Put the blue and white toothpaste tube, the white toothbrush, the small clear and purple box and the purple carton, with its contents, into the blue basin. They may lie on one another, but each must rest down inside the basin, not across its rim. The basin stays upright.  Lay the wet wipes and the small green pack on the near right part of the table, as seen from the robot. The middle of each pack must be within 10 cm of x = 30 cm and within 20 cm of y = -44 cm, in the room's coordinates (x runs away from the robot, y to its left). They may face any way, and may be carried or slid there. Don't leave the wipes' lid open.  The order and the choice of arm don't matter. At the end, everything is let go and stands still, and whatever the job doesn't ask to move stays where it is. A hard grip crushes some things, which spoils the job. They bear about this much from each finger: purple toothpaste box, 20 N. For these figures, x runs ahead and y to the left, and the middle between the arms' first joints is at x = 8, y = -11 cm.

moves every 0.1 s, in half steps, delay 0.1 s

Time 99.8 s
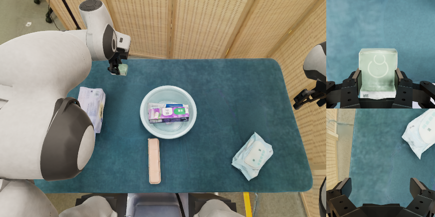C569 R638654311507598480401504487083e571547232 L450677370502600501490501401042e449562262

R500498504496496510500 L494482468
R501498506497498508500 L494482468
R501500503499498506500 L496482472
L498486480
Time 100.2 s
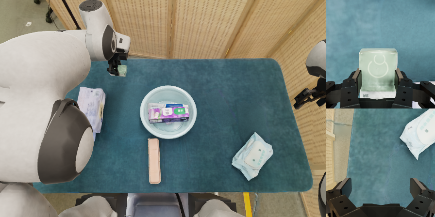C569 R638653312504598479401501486083e571547233 L449676367500600500490500400042e449561261

L500492488
L500498496
hold
L500506504
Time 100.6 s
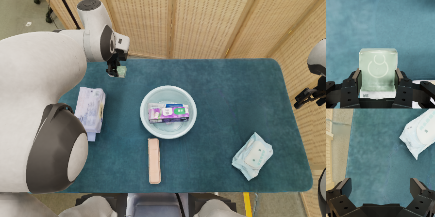C569 R638654312502598479401499485083e572548234 L449674365500600499491499400042e448559258

L499504506
L500504507
L500504507
L500504507
L500504507
L500504507
L500504507
L500502507
L500500507
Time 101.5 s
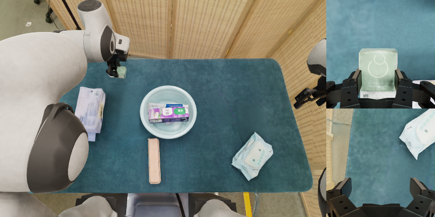C569 R638654312502598479401499485083e572548234 L449675365500600499491499400042e448559258

L500500507
L500498504
hold
hold
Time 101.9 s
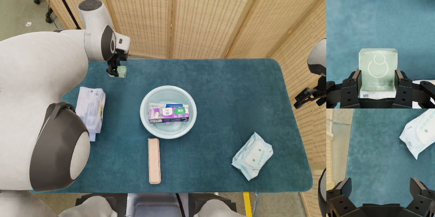C569 R638653312502598479401499485083e572548234 L449675365500600499491499400042e448559259

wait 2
L514500485
L529500469
L549500448
L566498428
L574494419
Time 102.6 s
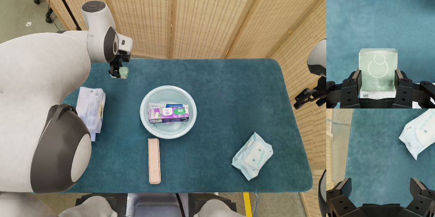C569 R638653312502598479401499485083e572548234 L453676363499600499491499400042e449559258

L575490410
L572488408
L569488404
L550490423
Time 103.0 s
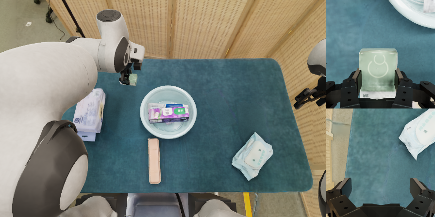C569 R638653312502598479401499485083e572548234 L464676354499600498491498400042e450555252

L550490423
L553492422
L560492415
L550492427
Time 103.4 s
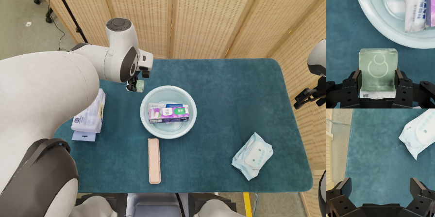C569 R638653312502598479401499486083e572548234 L472676345499600498491498400042e450552247

L552492424
L553492422
L560492415
L547492428
